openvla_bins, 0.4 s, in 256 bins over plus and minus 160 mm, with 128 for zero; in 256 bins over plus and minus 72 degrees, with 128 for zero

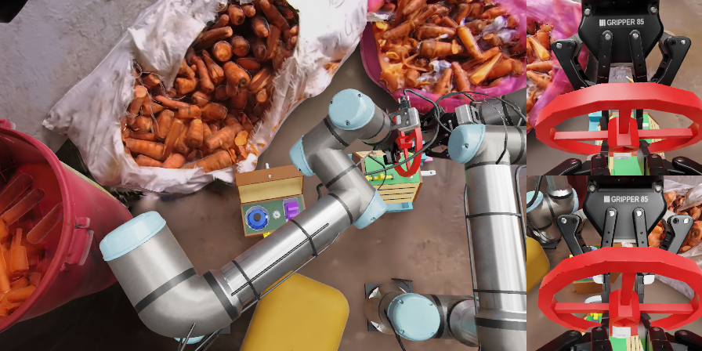R 375 -83 937, -68 24 70, -9 -97 25, 32. L 336 -80 937, 57 15 81, 8 97 -24, 33. Camera 1256, 1 -24 -97

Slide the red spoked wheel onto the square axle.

128 128 128 128 128 128 0 128 128 128 128 128 128 140
